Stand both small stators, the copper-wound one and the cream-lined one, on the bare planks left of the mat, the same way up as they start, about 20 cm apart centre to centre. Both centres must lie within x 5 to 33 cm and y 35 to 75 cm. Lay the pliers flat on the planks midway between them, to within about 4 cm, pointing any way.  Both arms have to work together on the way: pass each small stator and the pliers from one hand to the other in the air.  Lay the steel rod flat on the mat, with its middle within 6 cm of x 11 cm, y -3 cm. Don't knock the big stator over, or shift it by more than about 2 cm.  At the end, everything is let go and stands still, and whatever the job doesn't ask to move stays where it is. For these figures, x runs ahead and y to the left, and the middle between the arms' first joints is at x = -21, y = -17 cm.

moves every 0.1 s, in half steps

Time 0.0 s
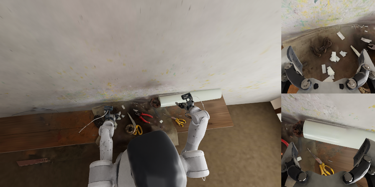C566 R582782363472557577594500535126e579779246 L433804346502558582600503495127e438768216

R492504497500498500500 L500500498498500500492
R485506492500496500500 L502500496496502500492
R467514485502490500500 L505498492490504499486
R454520479502486500500e505500468 L503496488486504499490
R444528472500484500500e506498464 L503492488486506499485
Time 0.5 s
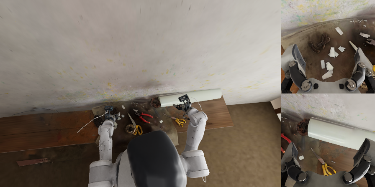C566 R575785360466556575591500541126e579779242 L434805343505565576600502492109e437768217

R439528470500482500500 L503494486484506498490
R437528470502482502500 L503492488484506500485
R437528470502482502500 L505492488484506498490
R439530470500482500500 L505492486484506498486
R437528470500482500500 L503494486484506500490
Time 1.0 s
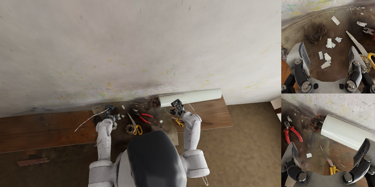C566 R559792353454555570583499555126e578778235 L435805339510577564599498487088e434768221

R437528470502482502500e517494472 L503494488484508498485
R437528470502482502500e525492472 L505494488484508498490
R439534466500480500500 L501494488484506500486
R437532468500480500500 L503496486482506498490
R439532468500482500500 L505496486482506498486
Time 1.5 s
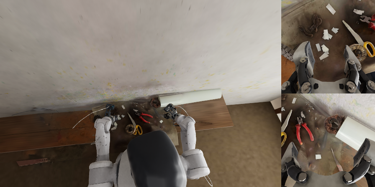C566 R545798347444554563574499567126e580777229 L437804335514585551598495482068e432768226

R437530468500482502500e527492489 L503496486484506498490e460490522
R437530468500482502500e537490492 L505498486484506498486e448486521
R439532468500480498500 L500500484482508502490
R437532468500480500500 L506498484482508500486
R439530468502482502500 L505498486482506498490e415462528
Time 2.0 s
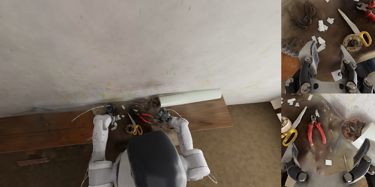C566 R528806339433552553561498579126e584776228 L439803330519592534597488478045e421765233

R439530470502482502500e527494507 L501500486482506500492e403452527
R437530468500482502500e535494513 L495502485483508504500
R439530468500480498500 L501500490490506503500
R437528468500480500500 L501500494494502501500e465474513
R439528470502482500500 L500502496e465474509
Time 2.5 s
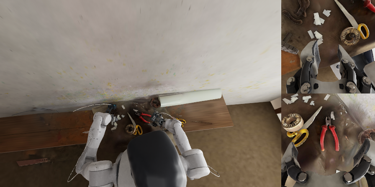C566 R513813331425551542548497588126e587776231 L440803327520595524596486476039e406756238

R439528470502482500500e514500523 L494502499
R435526469500482502500e515500530
R439528470502482500500 Le473476507
R439528470502482500500 Le465468509
R439528468500480502500 L494500499
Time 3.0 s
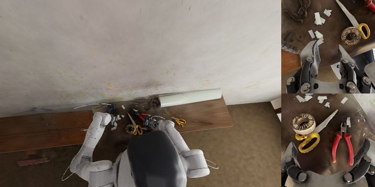C566 R497820324419550531533496594126e587776237 L439803327520595524596486475039e400751239

R439526470500480502500e496504536
R438528472502482500500e498502538 Le477476508
R439528470502482500500 Le469468511
R439528468502482500500 L494500499
R440522472502482500500
